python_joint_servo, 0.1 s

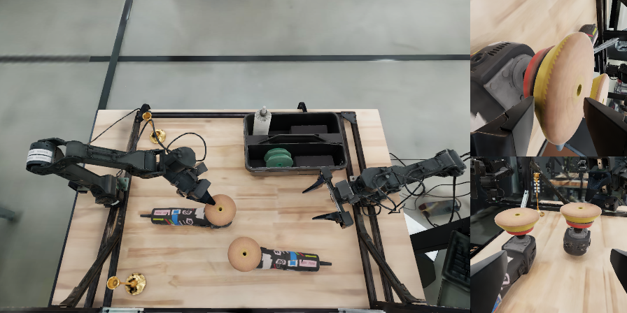R joints 17 13 6 -2 0 0, -70 -219 191, -27 95 -14, 96 28 0, 79. L joints 6 79 39 -1 31 -66, -51 96 147, -44 -71 -56, -29 -48 83, 37. Camera -304 6 1040, 42 1 -91, 0 -100 -1
right.servo_j([0.291, 0.228, 0.113, -0.035, 0.007, 0.000])
right.gripper.move(0.079)
left.servo_j([0.106, 1.377, 0.677, -0.026, 0.539, -1.155])
left.gripper.move(0.037)

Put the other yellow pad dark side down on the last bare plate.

left.servo_j([0.123, 1.361, 0.659, -0.034, 0.553, -1.139])
